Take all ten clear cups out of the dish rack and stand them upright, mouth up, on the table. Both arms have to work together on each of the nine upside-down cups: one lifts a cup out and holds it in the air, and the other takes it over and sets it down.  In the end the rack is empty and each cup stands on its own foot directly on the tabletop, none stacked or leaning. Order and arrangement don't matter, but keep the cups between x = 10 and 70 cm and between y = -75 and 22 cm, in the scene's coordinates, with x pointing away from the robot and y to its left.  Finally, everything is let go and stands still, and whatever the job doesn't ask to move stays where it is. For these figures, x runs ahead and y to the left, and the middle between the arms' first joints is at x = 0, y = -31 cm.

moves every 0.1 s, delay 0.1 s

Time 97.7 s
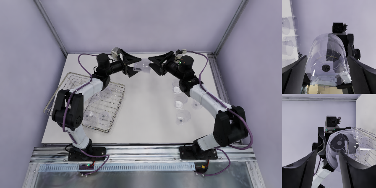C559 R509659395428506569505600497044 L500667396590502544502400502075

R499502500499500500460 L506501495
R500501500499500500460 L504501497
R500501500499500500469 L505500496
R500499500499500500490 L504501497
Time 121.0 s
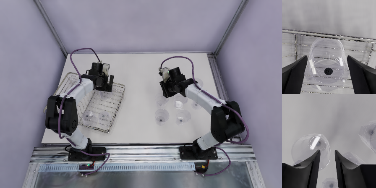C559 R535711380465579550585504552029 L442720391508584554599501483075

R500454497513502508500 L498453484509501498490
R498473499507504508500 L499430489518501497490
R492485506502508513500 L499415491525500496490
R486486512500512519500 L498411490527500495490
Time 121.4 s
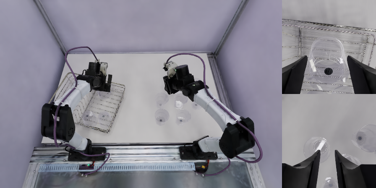C559 R535697379460568561585504552029 L441709387509580560599501483075

R481480518499515526515 L499420487525500495490
R478477522499517531515 L500427485523500494490
R476474524498517534511 L510435492521500487490
R475471525498517536500 L519439500521499479490
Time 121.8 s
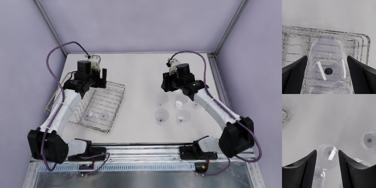C559 R531693382455561565589522541044 L440685384512562578599501484075

R475468524497516537500 L538440515518501463490
R475466524497515537500 L555436527518503450490
R477464523497514537500 L570436534513508440490
R478462522497512537500 L577436537510512435490
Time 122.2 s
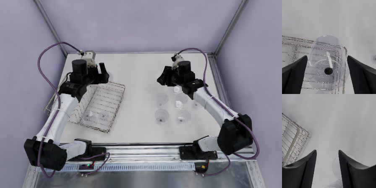C559 R524687388447549570581554524044 L450672388528544585593468486075

R480459521496511537500 L580439531503517434490
R482458520496510537500 L579437523500521435490
R483457518495508537500 L575437510496526438490
R484455517496507538500 L572436500494530441490
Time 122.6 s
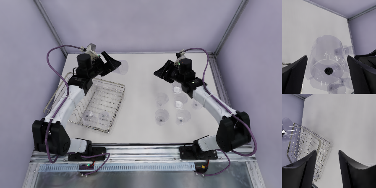C559 R520679393441537572562578511044 L470668399555525580559420484075

R486453516496506538500 L562445492491531448490
R488452514496505537500 L555453488489531454490
R490454512495503536500 L545471490489527466490
R492455510495502534500 L537487494489523475490
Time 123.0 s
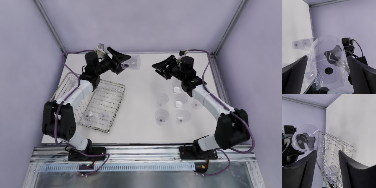C559 R517671396437524574538592502044 L484665401576510565519402493075

R494461508496501530500 L528496498493516485490
R496464506498500525500 L521498501497511491490
R497471504500500518500 L515487499503508494490
R498478503501500513500 L512478497507506495490
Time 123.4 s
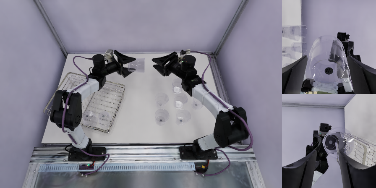C559 R515662398433512573512599495044 L490675403584510554505401510075

R499484502502500508500 L510472496509505496490
R499488502503500506500 L509470495510505496490
R500490503503501504500 L509472495509505497490
R500491503503501503500 L509473495509504497490
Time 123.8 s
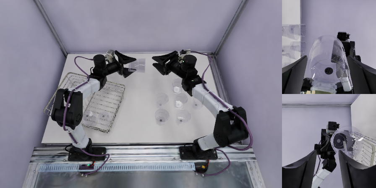C559 R515660398432510573508600494044 L491674403584509553504401510075

R500493502502501502500 L508474496509504497490
R500495502 L507477496508504498490
R501497501 L504484497506503498490
L501493498503501499490
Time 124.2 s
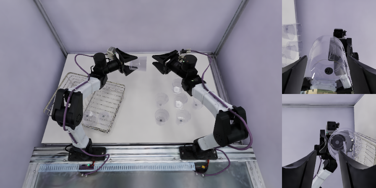C559 R515658398432507573505600496044 L493668402586503550502400503075

hold
hold
L499503500
L500503500
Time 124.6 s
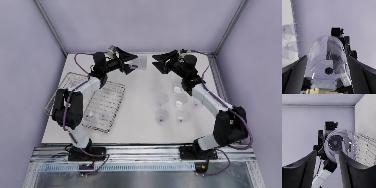C559 R515658398432506573505600496044 L493667402587502550501400501075

L500503500
L500503500
L499503500
L499503500
L499503500
L499503500
R499500500 L502503498
R497501499 L505503496499501501490
R492501496500498500500 L514503489499504501490
R487502492500496500500 L522502484499506500490
R485502491500496500500 L525502481499507500490
R483502489500495500500 L524502482499507500490
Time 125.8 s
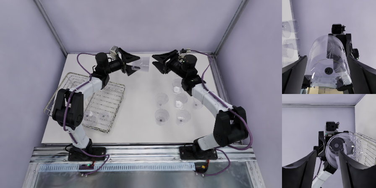C559 R514658398432506573505600496044 L498667399589502546501400501075

R487501492500496500500 L514502489499504501490
R492502495 L505502495
R495502497500498500460 L500502499
R495502497500499500460 L498502500
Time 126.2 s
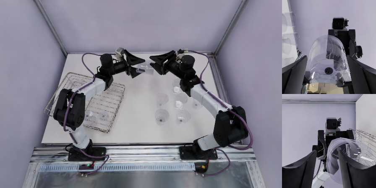C559 R511658396430506571505600497032 L503667395591502541501400502075

R496502497500499500469 L499501500
R496498497502498500492 L499503500
R496498497502499500492 L499503500
R496498497502499500492 L499503500
R496498497 L499503500
R496498497 L499503500
